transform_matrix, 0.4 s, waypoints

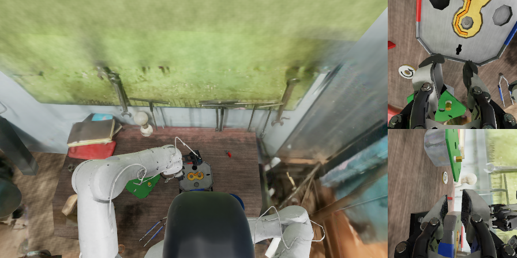R 284 89 112, 55 82 -17, 22 6 97, 19. L 424 65 141, 10 -15 -98, -93 -37 -3, 25. Camera 78 20 1211, 49 -1 -87, 1 -100 2
right matrix: -0.808 0.220 0.547 0.284 0.571 0.060 0.819 0.089 0.147 0.974 -0.174 0.112; gripper: 0.019
left matrix: 0.359 -0.929 0.096 0.424 -0.917 -0.370 -0.151 0.065 0.175 -0.033 -0.984 0.141; gripper: 0.025

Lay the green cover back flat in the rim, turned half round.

right matrix: -0.808 0.025 0.589 0.309 0.589 0.032 0.807 0.191 0.001 0.999 -0.040 0.081; gripper: 0.018
left matrix: 0.726 -0.657 0.204 0.391 -0.638 -0.753 -0.158 0.181 0.257 -0.015 -0.966 0.145; gripper: 0.026
